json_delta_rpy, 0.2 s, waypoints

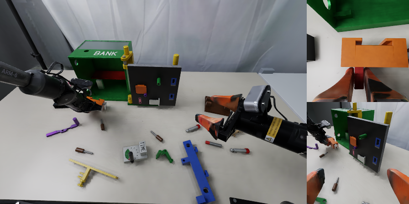R 255 -173 193, 67 70 -23, 72 -70 -3, 99. L 405 277 34, 50 10 -86, -11 -98 -18, 12. Camera -14 -12 481, 72 0 -70, 0 -100 0

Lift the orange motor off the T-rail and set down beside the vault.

{"right": {"position": {"x": 0.1, "y": -0.1, "z": 0.0}, "grip": 1.00}, "left": {"position": {"x": -0.5, "y": -2.5, "z": -5.4}, "rotation": {"roll": -0.6, "pitch": -0.5, "yaw": 0.1}, "grip": 0.00}}
